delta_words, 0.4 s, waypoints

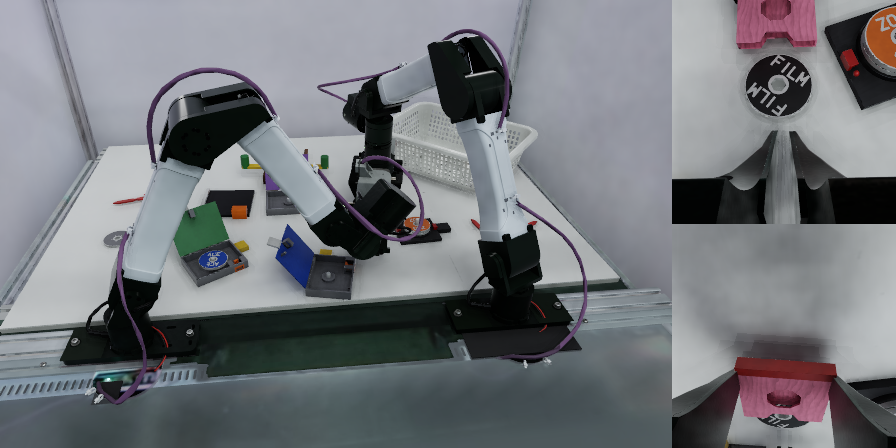R 88 580 933, 2 100 8, 99 0 -14, 62. L 71 572 798, 15 37 92, 99 -1 -15, 12. Camera 607, 0 56 83, 100 0 0

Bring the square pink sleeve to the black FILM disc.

R left 3 down 4 away 1 tipaway 3 close 40 L left 1 down 6 away 4 tipaway 0 close 1
